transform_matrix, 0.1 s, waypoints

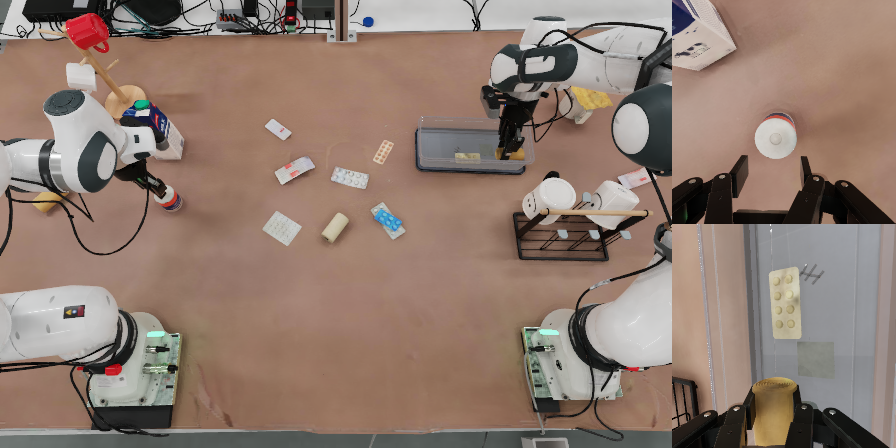R 508 -442 39, -42 2 -91, 91 -4 -42, 36. L 366 501 116, 0 -1 -100, -48 -88 1, 55. Camera -85 18 1038, 36 1 -93, 0 -100 -2
right matrix: 0.047 0.908 -0.417 0.508 0.999 -0.043 0.020 -0.442 0.000 -0.418 -0.909 0.039; gripper: 0.036
left matrix: 0.876 -0.481 -0.001 0.366 -0.481 -0.876 -0.007 0.501 0.002 0.006 -1.000 0.116; gripper: 0.055

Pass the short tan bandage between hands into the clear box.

right matrix: 0.058 0.905 -0.422 0.507 0.998 -0.050 0.031 -0.442 0.007 -0.423 -0.906 0.040; gripper: 0.049
left matrix: 0.878 -0.479 -0.006 0.371 -0.479 -0.878 -0.001 0.499 -0.005 0.004 -1.000 0.103; gripper: 0.085
